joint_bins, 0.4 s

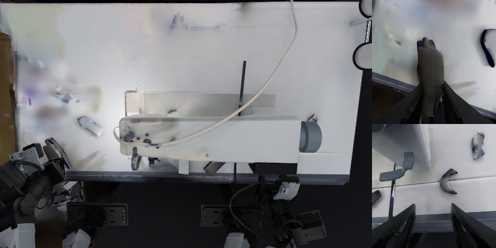R joints -64 59 20 -34 -36 -54, 162 -344 44, 62 4 -78, -6 -99 -10, 63. L joints 30 73 39 -45 3 5, 199 335 55, 19 4 -98, 42 -91 4, 32. Camera 480 -88 857, -19 2 -98, 0 -100 -2

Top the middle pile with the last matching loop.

138 153 125 172 129 151 166 128 128 127 130 128 127 76
